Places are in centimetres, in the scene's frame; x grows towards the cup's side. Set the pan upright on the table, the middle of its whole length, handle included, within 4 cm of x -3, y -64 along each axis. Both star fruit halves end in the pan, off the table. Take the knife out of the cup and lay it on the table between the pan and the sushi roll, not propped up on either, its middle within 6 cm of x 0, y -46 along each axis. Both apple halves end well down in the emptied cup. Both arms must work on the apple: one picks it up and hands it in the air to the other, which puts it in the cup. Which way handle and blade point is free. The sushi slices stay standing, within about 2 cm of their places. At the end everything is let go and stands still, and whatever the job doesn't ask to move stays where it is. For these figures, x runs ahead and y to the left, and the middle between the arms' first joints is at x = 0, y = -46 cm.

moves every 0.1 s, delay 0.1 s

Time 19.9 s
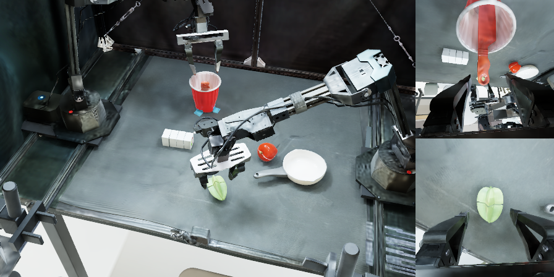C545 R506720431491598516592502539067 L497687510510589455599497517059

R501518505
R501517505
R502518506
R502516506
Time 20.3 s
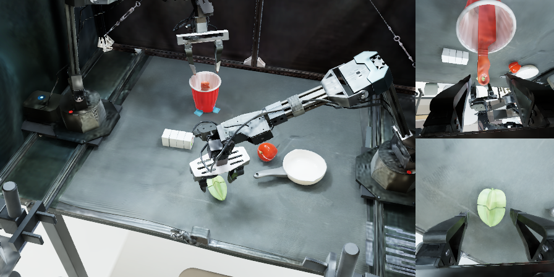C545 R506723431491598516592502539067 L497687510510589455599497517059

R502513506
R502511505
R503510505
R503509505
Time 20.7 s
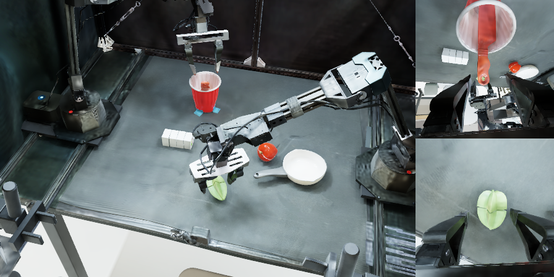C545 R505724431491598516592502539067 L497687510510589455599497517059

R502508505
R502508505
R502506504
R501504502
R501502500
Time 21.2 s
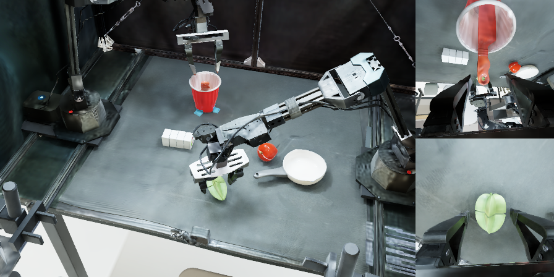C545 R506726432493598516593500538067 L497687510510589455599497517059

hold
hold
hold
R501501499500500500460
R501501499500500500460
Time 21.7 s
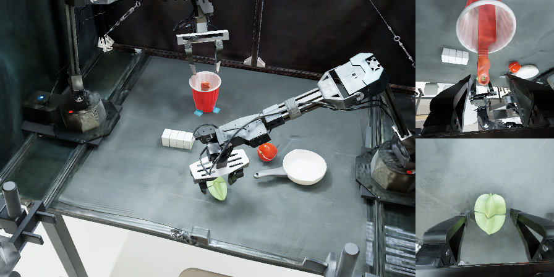C545 R506726433493598517593500538054 L497687510510589455599497517059

R500500500500500501460
R499499500500500501460
R499498500499500501460
R500499500500500500460
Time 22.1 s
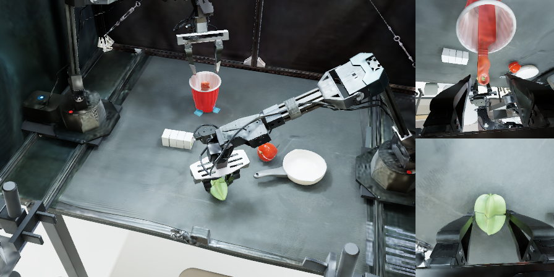C545 R506726433493598517593500537045 L497687510510589455599497517059

R502485500
R505471501
R519457505499503501490
R530448509499507502490
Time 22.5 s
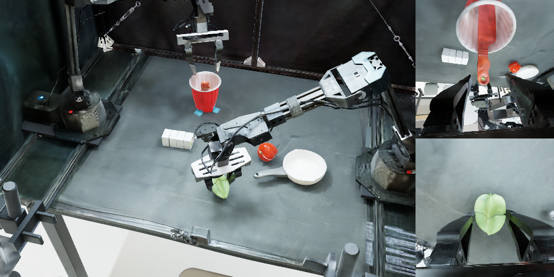C545 R509721433495598517593499536045 L497687510510589455599497517059

R538461512499511502490
R540478514499513501490
R540490513499514501490
R529493510499510501490
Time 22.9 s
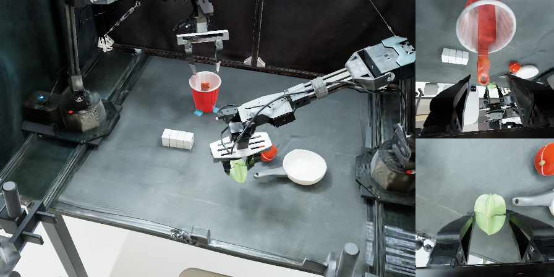C545 R523712437496599517597500522045 L497687510510589455599497517059

R529495510499510501490
R533495510499511501490
R539495512500514500490
R529495509500510500490
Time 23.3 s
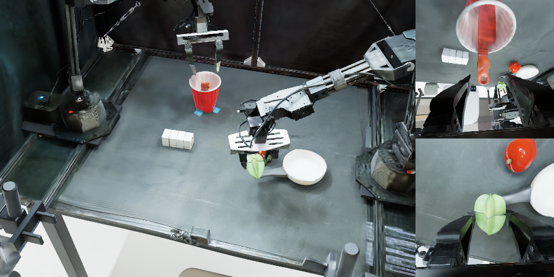C545 R534711441498599516600500509045 L497687510510589455599497517059

R529497509500510500490
R534498511500512500490
R539498513500515500490
R527498509500510500490
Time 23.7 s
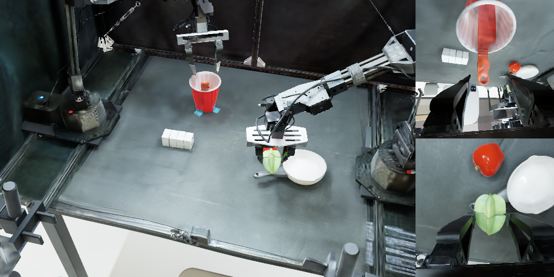C545 R546710444500599517600501494045 L497687510510589455599497517059

R529499509500511500490
R533499510500513499490
R538499512500515499490
R537509512500514499490
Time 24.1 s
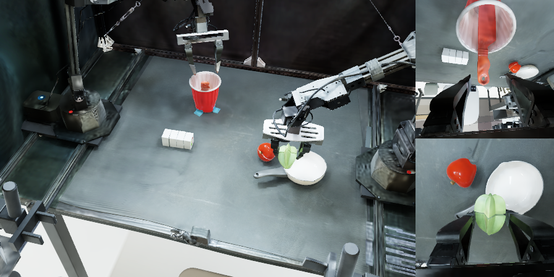C545 R557710448502599516598502479044 L497687510510589455599497517059

R534517510501513499490
R528520508501511499490
R521516506501508499490
R513516504500504498490
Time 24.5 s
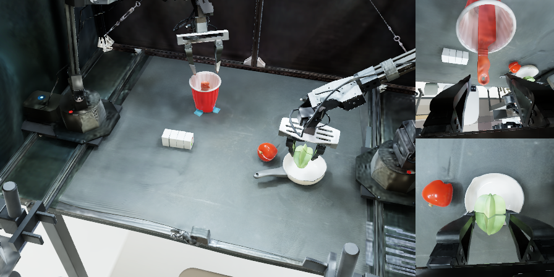C545 R567715451504599517594502466044 L497687510510589455599497517059

R507517503
R504517502
R504516501
R504514501
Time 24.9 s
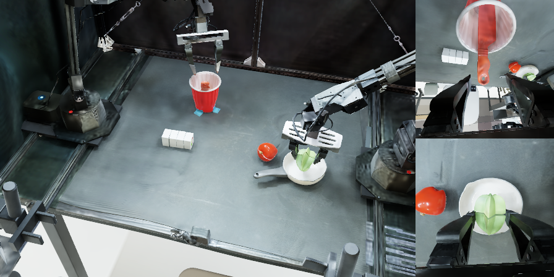C545 R568719451503599516594503465044 L497687510510589455599497517059

R504513501
R503513501
R504513501
R504511502
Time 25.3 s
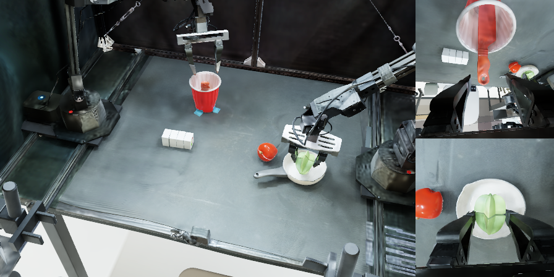C545 R568722451503599516594503465044 L497687510510589455599497517059

R504509501
R503506501
R503505501
R503505501
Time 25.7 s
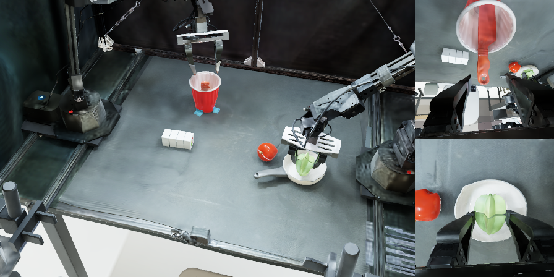C545 R568723451503599516594503465044 L497687510510589455599497517059

R503505501
R504504501
R503503500
R501502500
hold
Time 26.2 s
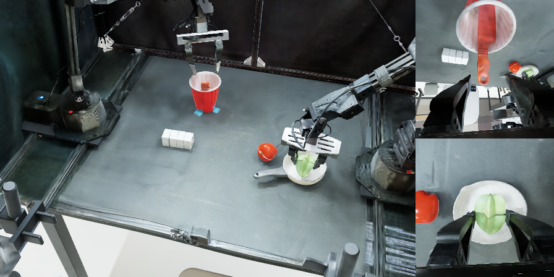C545 R568724452505599516594501465044 L497687510510589455599497517059

hold
hold
hold
R500500500500501501519
R499499500500501501519
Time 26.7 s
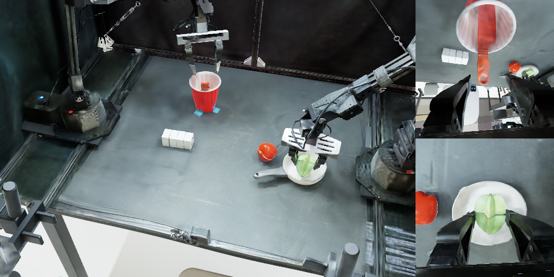C545 R569724452505598517594501465045 L497687510510589455599497517059

R500500500500500500516
hold
hold
hold
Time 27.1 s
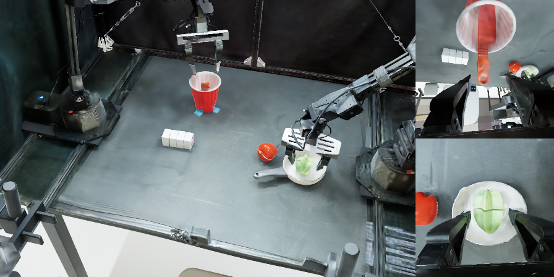C545 R569724452505598517593501464062 L497687510510589455599497517059

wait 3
R500485499
R499471498
R490461499499505502500
R482459501498510503500
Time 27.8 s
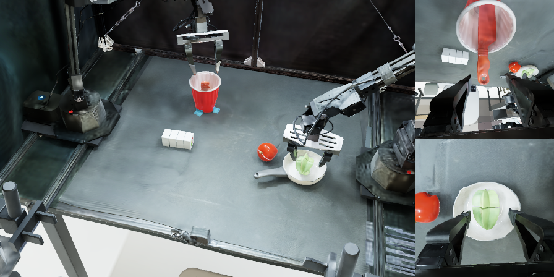C545 R569718452506598516593500463062 L497687510510589455599497517059

R484470502498509503500
R480483507497513504500
R473492511495518505500
R467497515495522505500 L500502499500504501500
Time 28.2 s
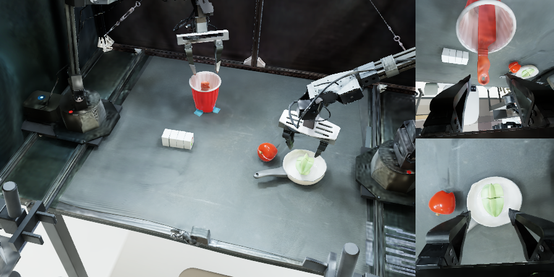C545 R563710454505599512586502449062 L497687510510589455599497517059

R465500515495523505500 L500505498499509502500
R465501514495521505500 L500511496499513504500
R469500512495518505500 L501514494499514504500
R473500511496515504500 L501514493499514504500
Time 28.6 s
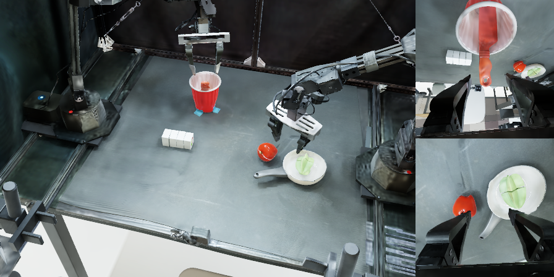C545 R553711459503600505570501429062 L497689510502588453600500506059

R482499506498509503500 L501509494500510503500
R485498504498506503500 L501510493500506502500
R487498503499505503500 L501511493500504501500
R487498504499505502500 L500513493500504501500
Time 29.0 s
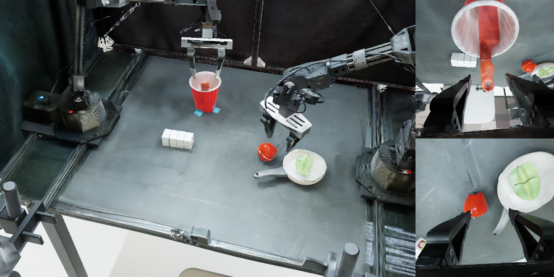C545 R549712461502600503563501422062 L497692508497588453600502498059

R489498503499505502500 L499514492500503502500
R489497503499504502500 L498514492500503502500
R490497503499504502500 L498514492500503502500
R489497503499504502500 L498513493499503502500
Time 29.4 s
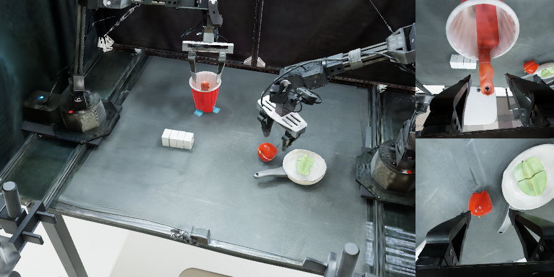C545 R547712462501600502560501420062 L497694507496588453600502496059

R491498503499504502500 L497513493499503502500
R492497502499503502500 L497510494499502502500
R494498500 L498507495
R495497500 L498505496
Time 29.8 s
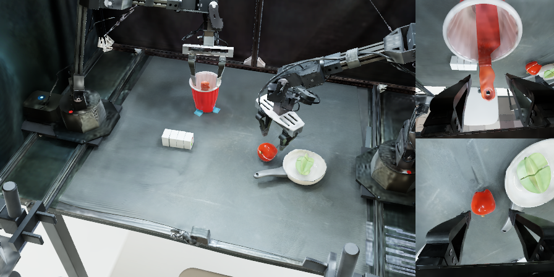C545 R546713463501600501557500418062 L497696506495588453600503494059

R495496500 L498505496
R495496500 L498505496
R496497500 L498505496
R497498500 L498504496
L499503498
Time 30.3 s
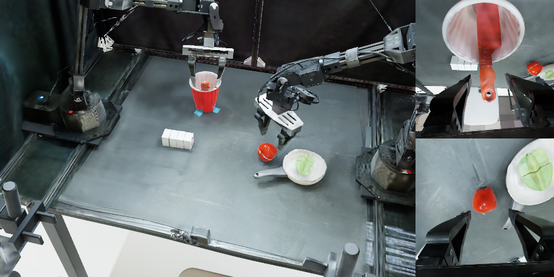C545 R544712463499600501557501418062 L497697506494588453600504494059

L500502499
hold
hold
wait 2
L500500500501500500460
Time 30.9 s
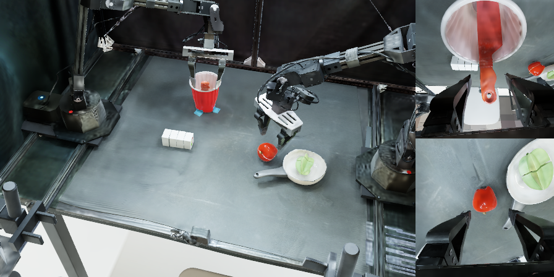C545 R544712463499600501557501418062 L497698505493588452600504493059

L500500500500500500460
L500499500500500500460
L500500500500500500473
L500500500500500500474
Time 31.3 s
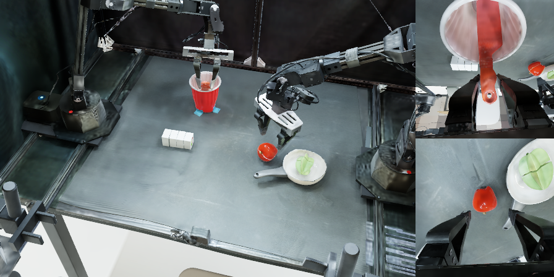C545 R544712463499600501557501418062 L497698505493588453600504493027

L500499500500500500474
L499487494504500500490
L499474488507500500490
L500461479514501500490
L501455470519503500490
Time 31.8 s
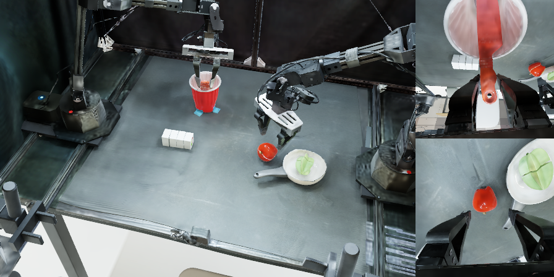C545 R544712463499600501557501418062 L496693502491591459600508495027

L502460469523503499490
L502467469524503498490
L504480470525502496490
L505489470525502494490
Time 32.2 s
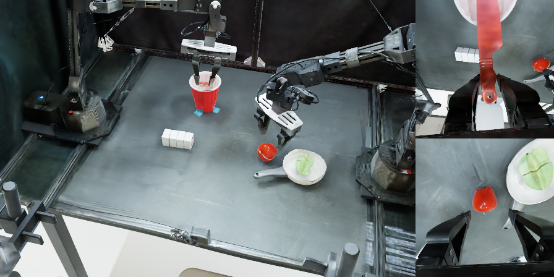C545 R544712463499600501557501418062 L496684490488598486599511494027

L507503470521504494490
L509513472517505494490
L509522475514504496490
L506519484510503498490
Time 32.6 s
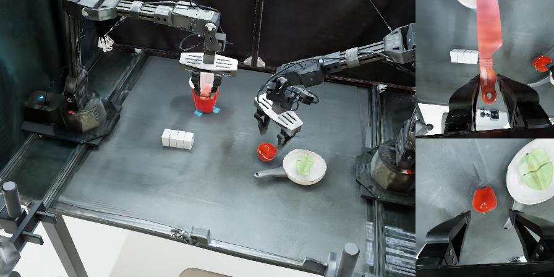C545 R544712463499600501557501418062 L498688479493599508599508491027

L505522483510504498490
L507525481511504497490
L507530474512506497490
L505523478509505497490
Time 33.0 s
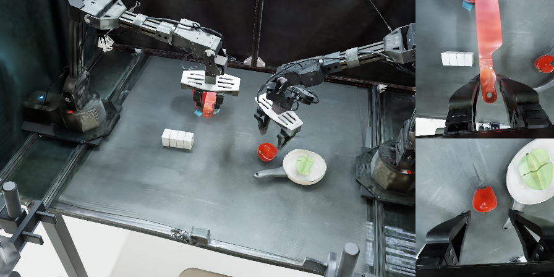C545 R544712463499600501557501418062 L500696472496598520599507488027

L505524479508505497490
L506527481509505496490
L507532480510505495490
L505524483508505496490
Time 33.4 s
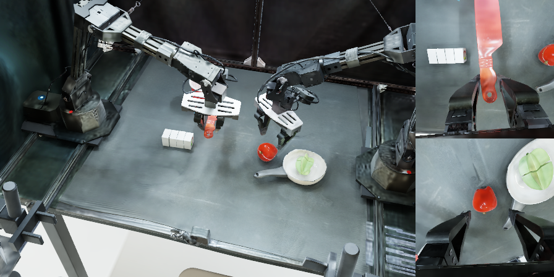C545 R544712463499600501557501418062 L501706464501596530598504482027

L504525486506504497490
L505529490506503497490
L505532491506502497490
L504527490505503497490
